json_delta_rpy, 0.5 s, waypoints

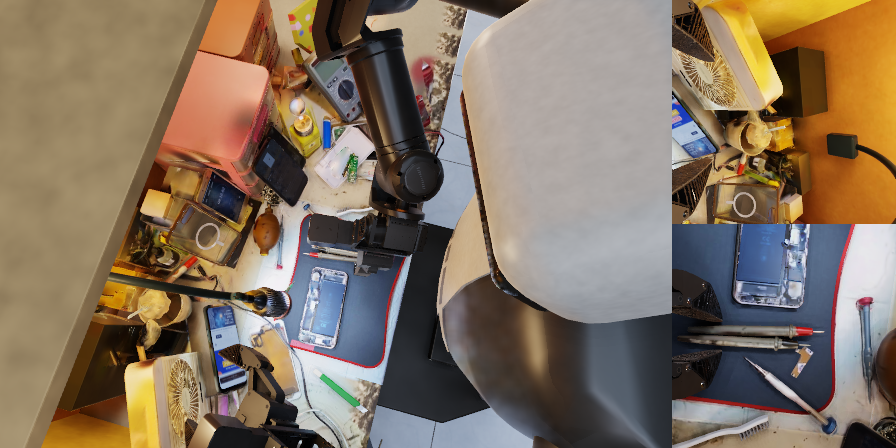R 197 -45 16, 17 2 -99, 14 -99 0, 29. L 374 232 243, 79 -11 -60, -15 -99 -1, 92. Camera 207 107 884, 6 -23 -97, -97 -25 0

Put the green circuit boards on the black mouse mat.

{"right": {"position": {"x": 1.4, "y": 0.4, "z": 10.5}, "rotation": {"roll": 0.1, "pitch": -0.7, "yaw": -0.3}, "grip": 0.33}}
